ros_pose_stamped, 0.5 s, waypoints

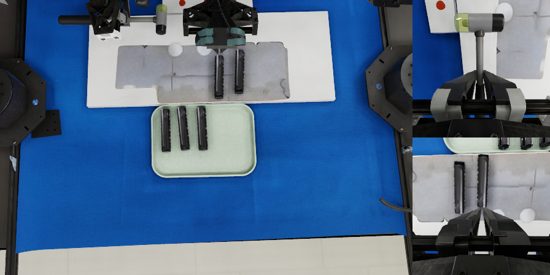R 91 -32 77, -35 0 -94, 3 100 -1, 2. L 168 175 78, 0 -27 -96, -100 5 -1, 9. Camera -268 10 925, 19 -1 -98, -4 -100 0
right_pose: {position: {x: 0.0913, y: -0.0320, z: 0.0772}, orientation: {x: -0.015, y: -0.984, z: 0.003, w: 0.179}}
right_gripper: {position: 0.0024}
left_pose: {position: {x: 0.1677, y: 0.1747, z: 0.0776}, orientation: {x: 0.684, y: -0.717, z: 0.097, w: 0.095}}
left_gripper: {position: 0.0091}

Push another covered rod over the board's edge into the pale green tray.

right_pose: {position: {x: 0.0881, y: -0.0342, z: 0.0409}, orientation: {x: -0.030, y: -0.983, z: 0.002, w: 0.180}}
right_gripper: {position: 0.0017}
left_pose: {position: {x: 0.1666, y: 0.1776, z: 0.0724}, orientation: {x: 0.687, y: -0.715, z: 0.088, w: 0.093}}
left_gripper: {position: 0.0000}
